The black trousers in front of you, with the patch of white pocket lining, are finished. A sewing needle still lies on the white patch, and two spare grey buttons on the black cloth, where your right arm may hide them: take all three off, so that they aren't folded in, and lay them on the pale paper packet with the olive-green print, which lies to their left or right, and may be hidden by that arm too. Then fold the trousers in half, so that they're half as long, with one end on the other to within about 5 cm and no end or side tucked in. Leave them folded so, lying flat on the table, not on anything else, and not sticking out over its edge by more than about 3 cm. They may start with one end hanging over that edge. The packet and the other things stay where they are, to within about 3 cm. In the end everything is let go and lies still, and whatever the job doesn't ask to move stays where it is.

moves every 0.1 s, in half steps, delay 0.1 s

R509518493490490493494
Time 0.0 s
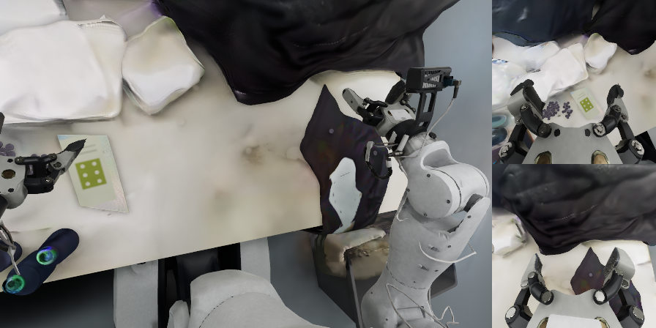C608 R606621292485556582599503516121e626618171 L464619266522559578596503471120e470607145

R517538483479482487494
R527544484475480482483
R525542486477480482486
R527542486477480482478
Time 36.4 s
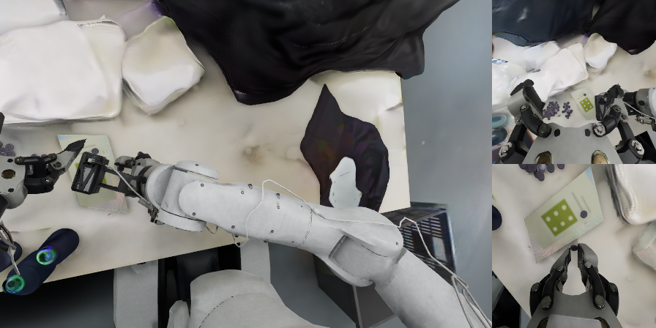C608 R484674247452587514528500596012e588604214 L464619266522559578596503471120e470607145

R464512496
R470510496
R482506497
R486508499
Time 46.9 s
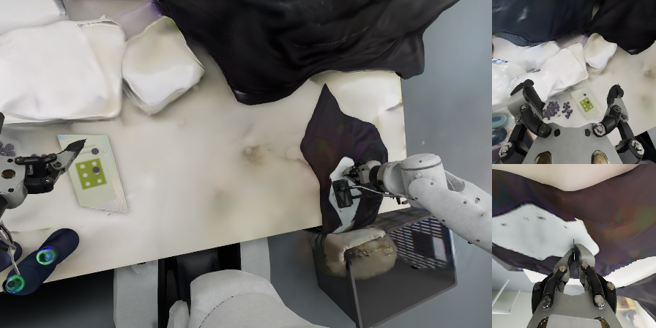C608 R639678243501600500468500595000e676566192 L464619266522559578596503471120e470607145

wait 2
R500478500
R500456500
R500464506
R499486508
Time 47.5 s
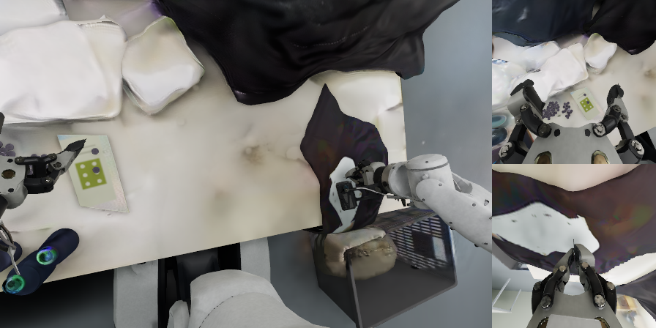C608 R639673243501600500468500595000e677565191 L464619266522559578596503471120e470607145

R500498504
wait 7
R470494498500502502500
R440486498500504504500
R420484499499504508500
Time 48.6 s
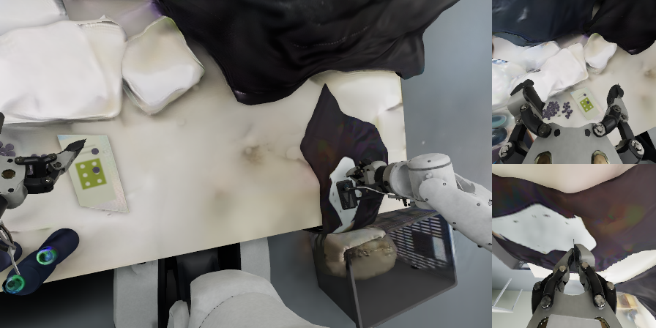C608 R634671243500600500470500595000e677565192 L464619266522559578596503471120e470607145

R450490501500502506500
R450494499500502504500
R438494498500504504500
R418494497499504508500
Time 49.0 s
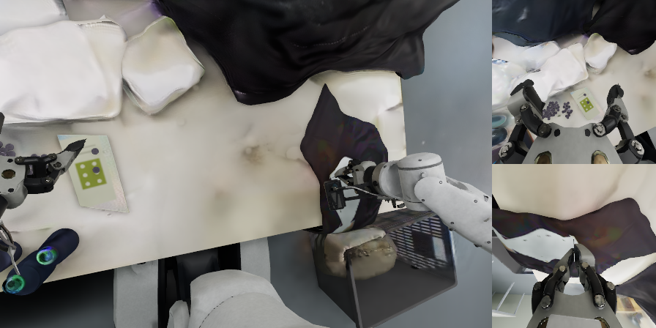C608 R622670242496600499473500596000e675567196 L464619266522559578596503471120e470607145

R450496499500502506500
R450498497500502506500
R438498496500504506500
R418496493500504506500
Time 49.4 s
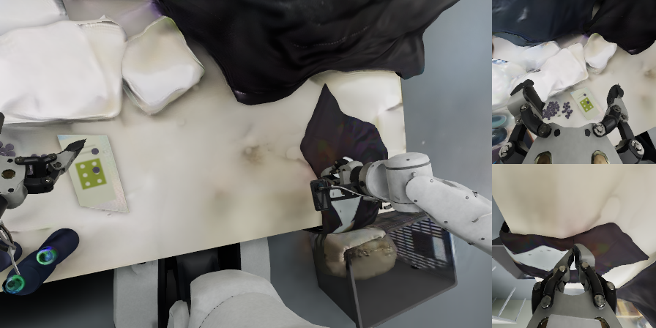C608 R609669242492600500476499597000e672571201 L464619266522559578596503471120e470607145

R448498495
R446500494500502506500
R438500496500506506500
R422500493497504508500
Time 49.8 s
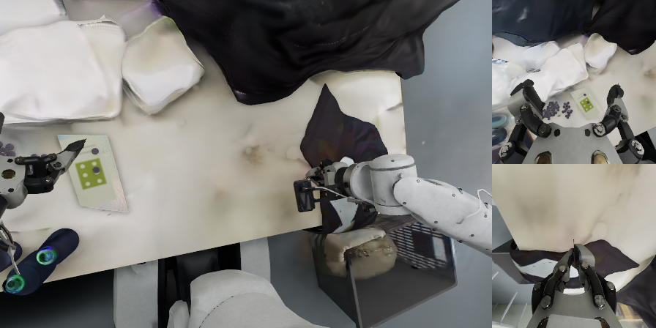C608 R599668242489599500479498598000e668575205 L464619266522559578596503471120e470607145

R448500493
R450502495498502504500
R438502496500506504500
R422500493500506506500
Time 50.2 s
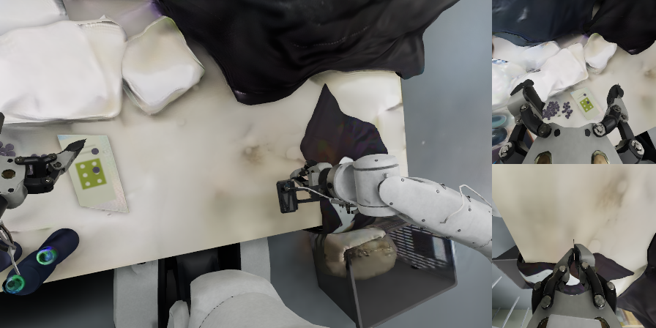C608 R587668241486599500481498598000e663579210 L464619266522559578596503471120e470607145

R450500493
R450502495498502506500
R440502496498504506500
R422502493498504506500
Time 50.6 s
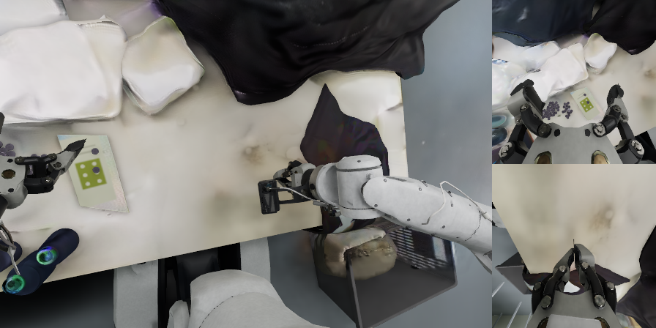C608 R575668241482598499484498599000e657584214 L464619266522559578596503471120e470607145

R450502495
R450502495500504504500
R440504496500506506500
R422502491497504508500
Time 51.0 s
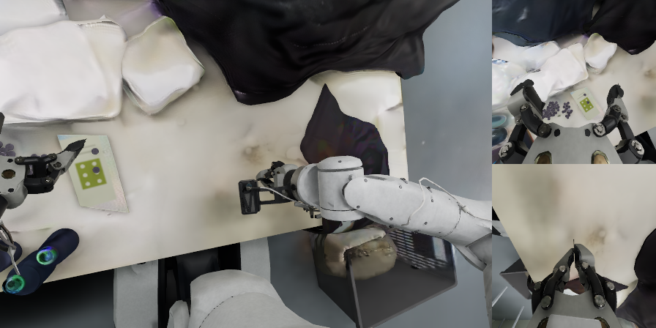C608 R563668240479598500487497599000e650588218 L464619266522559578596503471120e470607145

R450502493
R450502495498504504500
R440504496500506504500
R422502491500504506500
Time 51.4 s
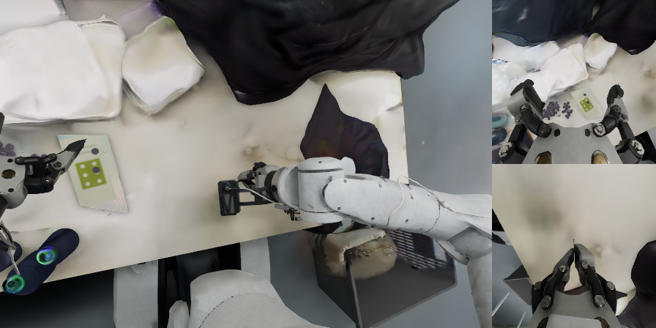C608 R552668240475597500490497599000e642592221 L464619266522559578596503471120e470607145

R450504493
R450504495498504504500
R440506496498506506500
R422502491497504508500
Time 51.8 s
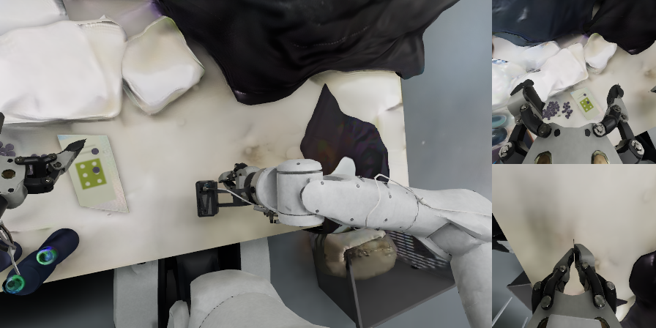C608 R540669239472596500492498600000e634595223 L464619266522559578596503471120e470607145

R450504495
R450504495500504504500
R438506496500506504500
R420504491497506508500
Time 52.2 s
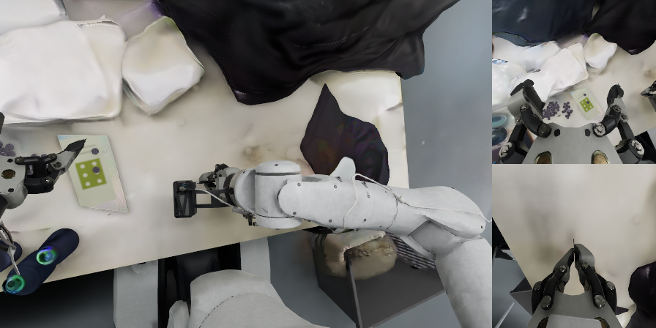C608 R528670239469595501495498600000e625598224 L464619266522559578596503471120e470607145

R448502495498504506500
R452504495498504504500
R440506496500504504500
R422506491500504506500
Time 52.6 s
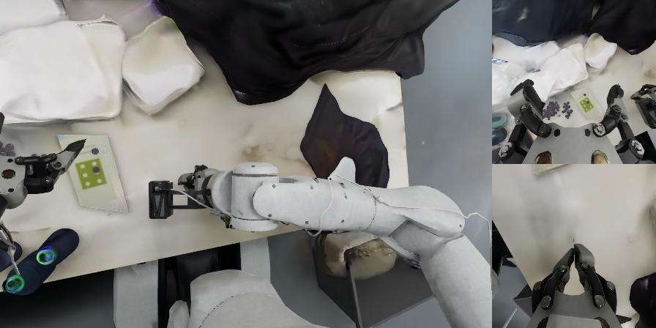C608 R515670238465594501498498600000e614600224 L464619266522559578596503471120e470607145

R450506493
R450508493498504504500
R440510496498506506500
R424508491497506508500
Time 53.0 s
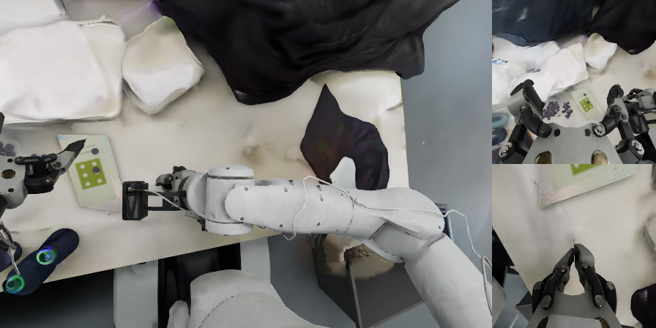C608 R505671238462593501501499600000e605601223 L464619266522559578596503471120e470607145

R450506495
R450508493
R440510496500502502500
R426510491
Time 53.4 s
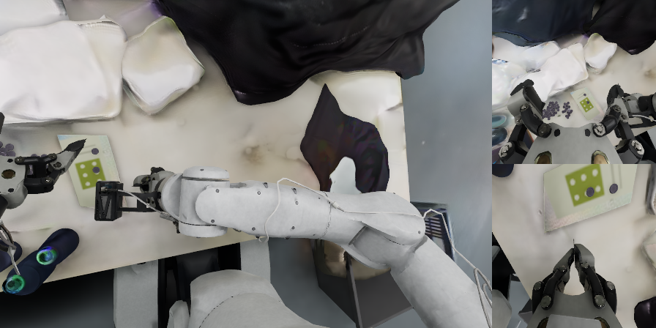C608 R493672237460592502503499600000e595601221 L464619266522559578596503471120e470607145

R456510491
R464512492
R464514496
R460512491
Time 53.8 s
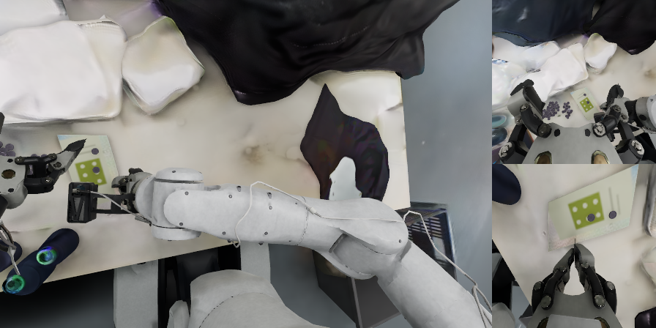C608 R484674237460591502503499600000e585599219 L464619266522559578596503471120e470607145

R468510494
R480510495
R484510495
R486512495
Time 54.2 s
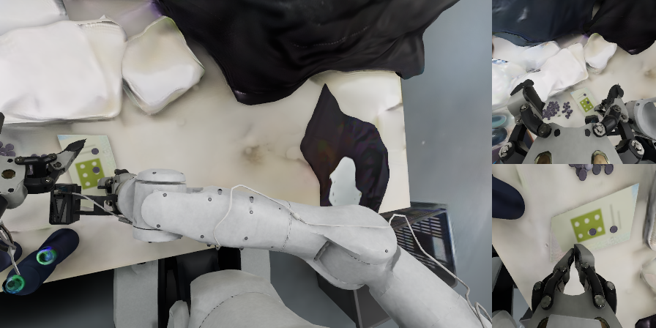C608 R479675237460591502503499600000e578598217 L464619266522559578596503471120e470607145

R488512495
R488512495
R490512495
R488512493
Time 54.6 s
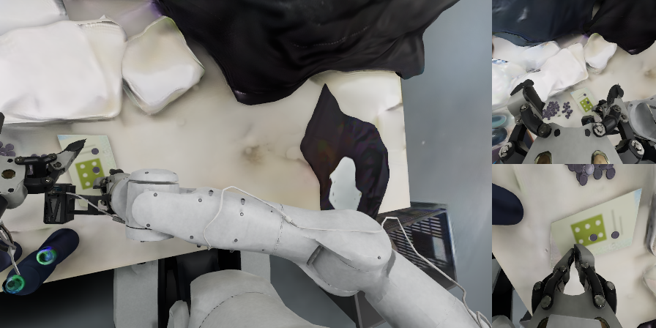C608 R476677236460591502503499600000e574596215 L464619266522559578596503471120e470607145

R492510495
R496506496498502500514
R500502496500502500514
R500502496500500500512
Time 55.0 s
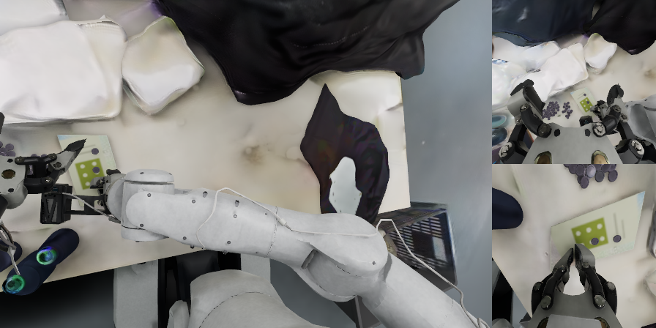C608 R475678236459591502504500600012e572596214 L464619266522559578596503471120e470607145

hold
R502504498
hold
hold
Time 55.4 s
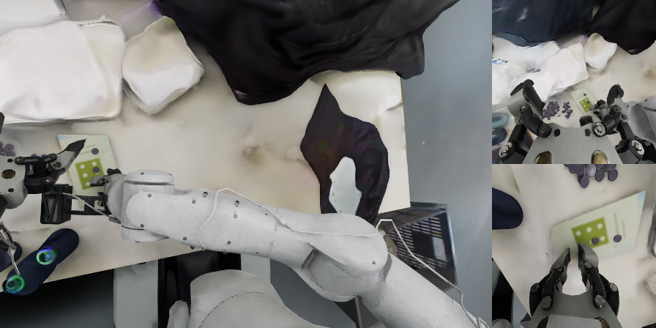C608 R475678236460592502504500600014e573596214 L464619266522559578596503471120e470607145

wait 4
R506488502500500496505
R512474505499500492505
R519470513499500492507
R525476520501502492505
R519488515
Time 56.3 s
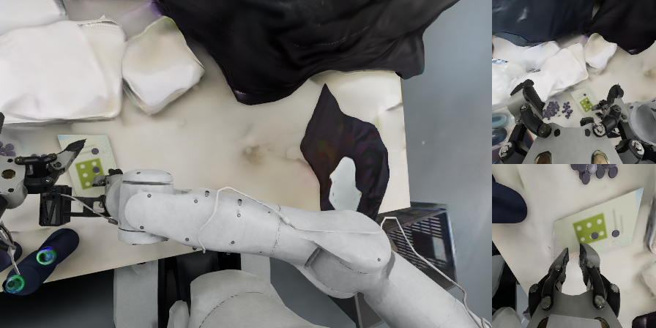C608 R479674237465594501503500600022e573595216 L464619266522559578596503471120e470607145

R505494508
R502498506
R502498506
R502498504
R502498504
R502500504
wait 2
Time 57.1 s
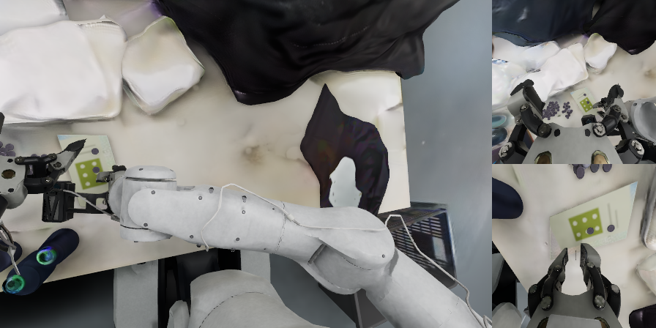C608 R479673238466594501504500600022e576596217 L464619266522559578596503471120e470607145

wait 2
R530494502500508500500
R560488506500516500500
R574488505500518500500
R544490499500510502500
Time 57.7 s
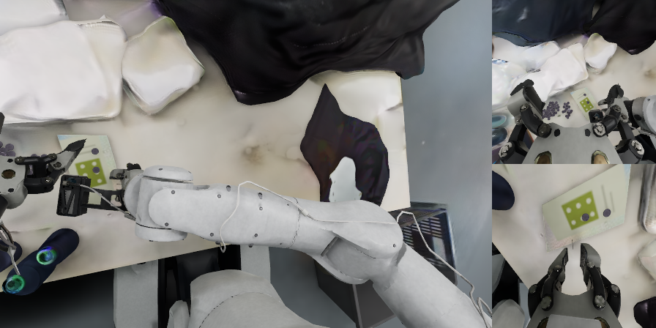C608 R489672239467594505514499599022e585599219 L464619266522559578596503471120e470607145

R542492495500510502500
R558492496500514502500
R574496497500518500500
R548498495500512500500
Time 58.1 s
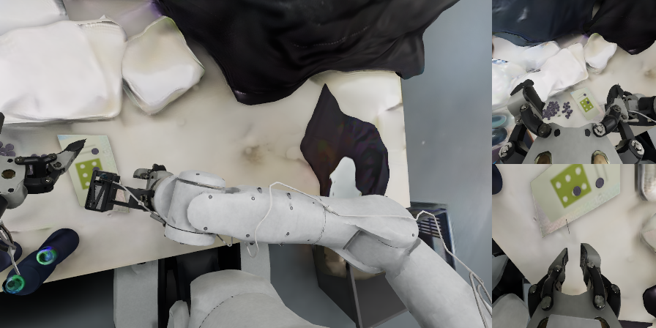C608 R501670240467594509524499597022e597603220 L464619266522559578596503471120e470607145

R547496493500510502496
R561494494500514502500
R576498497500518500500
R546498495500512500500
